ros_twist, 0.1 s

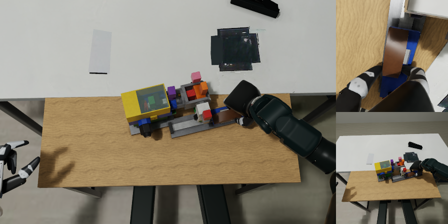R 476 -147 38, -7 -3 -100, 91 41 -7, 27, tips 8 72 188, 24 120 186, 7 87 132, -14 98 127, -34 112 121. L 324 350 229, 56 -83 0, 70 47 54, 36, tips 10 98 185, 0 140 196, 15 94 146, 37 102 140, 57 114 131. Camera 180 39 1017, 29 0 -96, 1 -100 0

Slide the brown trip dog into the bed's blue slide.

right_twist: {linear: {x: 0.016, y: 0.007, z: 0.000}, angular: {x: 0.00, y: 0.00, z: 0.00}}
right_gripper: {position: 0.000}
right_thumb: {thumb_x: 0.000, thumb_y: 0.000, thumb_z: 0.000}
right_index: {index_x: 0.000, index_y: 0.000, index_z: 0.000}
right_middle: {middle_x: 0.000, middle_y: 0.000, middle_z: 0.000}
right_ring: {ring_x: 0.000, ring_y: 0.000, ring_z: 0.000}
right_little: {little_x: 0.000, little_y: 0.000, little_z: 0.000}
left_twist: {linear: {x: 0.000, y: 0.000, z: 0.000}, angular: {x: 0.00, y: 0.00, z: 0.00}}
left_gripper: {position: 0.042}
left_thumb: {thumb_x: 0.000, thumb_y: 0.000, thumb_z: 0.000}
left_index: {index_x: 0.000, index_y: 0.000, index_z: 0.000}
left_middle: {middle_x: 0.000, middle_y: 0.000, middle_z: 0.000}
left_ring: {ring_x: 0.000, ring_y: 0.000, ring_z: 0.000}
left_little: {little_x: 0.000, little_y: 0.000, little_z: 0.000}
